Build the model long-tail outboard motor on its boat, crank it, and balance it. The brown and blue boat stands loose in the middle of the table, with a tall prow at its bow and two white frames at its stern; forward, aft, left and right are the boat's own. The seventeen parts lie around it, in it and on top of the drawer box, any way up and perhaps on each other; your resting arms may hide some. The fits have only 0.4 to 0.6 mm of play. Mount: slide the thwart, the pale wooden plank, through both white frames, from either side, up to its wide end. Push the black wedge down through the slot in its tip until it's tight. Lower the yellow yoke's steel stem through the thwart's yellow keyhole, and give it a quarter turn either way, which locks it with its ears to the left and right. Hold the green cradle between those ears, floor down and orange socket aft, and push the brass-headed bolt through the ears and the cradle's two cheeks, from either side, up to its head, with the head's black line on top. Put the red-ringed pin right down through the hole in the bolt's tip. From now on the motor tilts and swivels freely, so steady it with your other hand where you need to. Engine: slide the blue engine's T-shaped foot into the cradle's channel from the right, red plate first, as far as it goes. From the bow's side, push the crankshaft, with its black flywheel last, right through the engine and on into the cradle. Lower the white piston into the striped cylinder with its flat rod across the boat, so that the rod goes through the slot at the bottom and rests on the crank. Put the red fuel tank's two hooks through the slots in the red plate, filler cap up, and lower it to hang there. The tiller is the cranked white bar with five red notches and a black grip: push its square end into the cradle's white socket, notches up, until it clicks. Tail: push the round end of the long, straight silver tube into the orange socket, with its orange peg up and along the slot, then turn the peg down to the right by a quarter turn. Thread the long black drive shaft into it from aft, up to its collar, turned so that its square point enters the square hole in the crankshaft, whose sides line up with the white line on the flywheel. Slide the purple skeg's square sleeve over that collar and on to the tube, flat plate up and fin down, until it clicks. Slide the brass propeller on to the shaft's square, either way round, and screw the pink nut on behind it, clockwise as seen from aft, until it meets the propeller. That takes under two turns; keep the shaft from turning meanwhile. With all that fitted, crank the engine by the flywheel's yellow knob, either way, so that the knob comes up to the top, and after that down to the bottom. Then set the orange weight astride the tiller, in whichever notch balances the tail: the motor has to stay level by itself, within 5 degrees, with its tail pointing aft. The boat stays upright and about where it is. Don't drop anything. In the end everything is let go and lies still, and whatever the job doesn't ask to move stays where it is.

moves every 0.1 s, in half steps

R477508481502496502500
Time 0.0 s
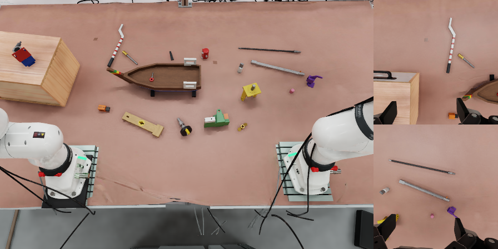C568 R628658452504600493600496505089e631590337 L373651449498600504600502494089e369587326

R455516464504492506500
R434522448506488508500
R440514448508488508500
R438512438508488508500
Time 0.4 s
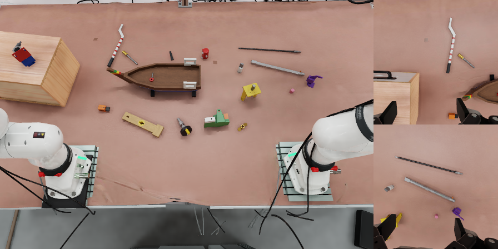C568 R621662448503600494599498510089e630589334 L373651449498600504600502494089e369587326

R434512432510488510500
R427516425510486512500
R442514438508490510500
R442516436508490508500
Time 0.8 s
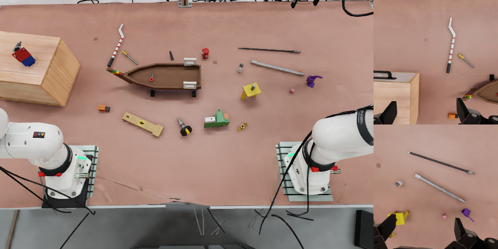C568 R612665441499600496599501516089e629586325 L373651449498600504600502494089e369587326

R438518436508490508500
R430522434508488508500
R444516444508490506500
R442516442508490506500
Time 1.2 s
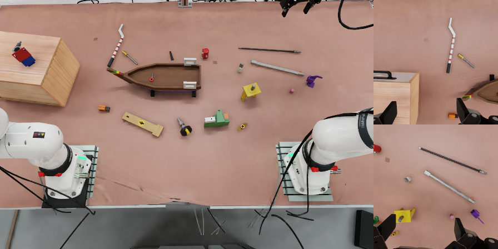C568 R603668434498600497598503521089e628586319 L373651449498600504600502494089e369587326

R438518438508490506500
R430522434508488506500
R446516444506490504500
R444516442506490504500
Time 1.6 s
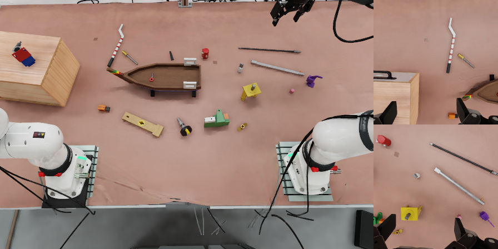C568 R594672426497600498596503527089e627585313 L373651449498600504600502494089e369587326

R442516442506492504500
R432520436506492506500
R446516446506494504500
R444518444506494504500
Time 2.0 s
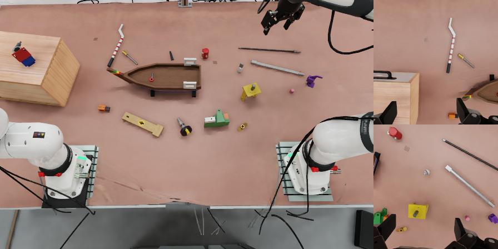C568 R585676419497600499594504533089e626585309 L373651449498600504600502494089e369587326

R442518442506494504500
R432522438506494504500
R448516448506498504500
R446516446506498502500
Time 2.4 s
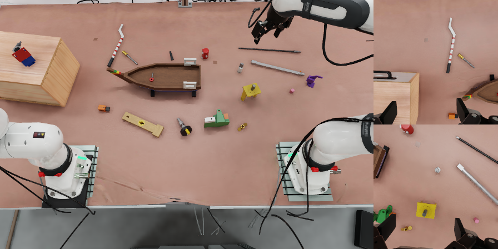C568 R576680412496600499592504538089e626585306 L373651449498600504600502494089e369587326

R444518444506496502500
R434522438506494504500
R448516448506496504500
R446518448506496502500
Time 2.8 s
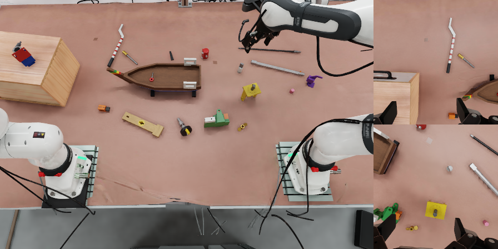C568 R567684406497600500590503543089e626585304 L373651449498600504600502494089e369587326

R446518446506496502500
R436522440506496504500
R448516450504498504500
R448518450504498504500
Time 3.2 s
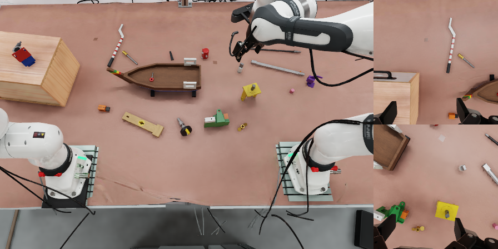C568 R558688399497600500588503547089e625586303 L373651449498600504600502494089e369587326

R446520450504496504500
R436526446504494504500
R448522454
R442526452504496502500
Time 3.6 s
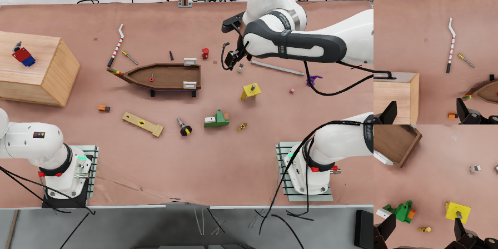C568 R550691392497600501586502552089e624586303 L373651449498600504600502494089e369587326

R438528454502496504500
R428534449502494504500
R441530460
R437532458500496504500
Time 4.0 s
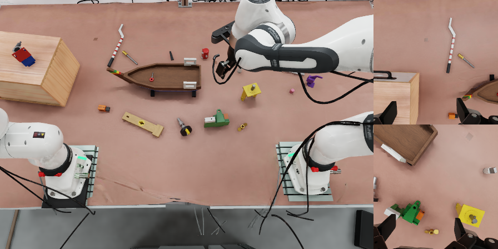C568 R543694385497600502583501555089e623586303 L373651449498600504600502494089e369587326

R435534458500496506500
R428538451502494506500
R441532460500496504500
R439534458502496504500
